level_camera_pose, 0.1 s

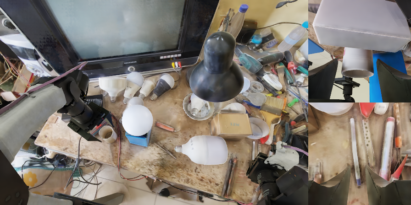R 368 613 58, 35 62 70, 92 -7 -40, 24. L -187 567 164, 15 98 -10, 56 0 83, 65. Camera 628, 0 89 45, 100 0 0
R592653265535562570592493460024 L453642291515598490556500583065

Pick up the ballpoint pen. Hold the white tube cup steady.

L454643291515598488555502584066
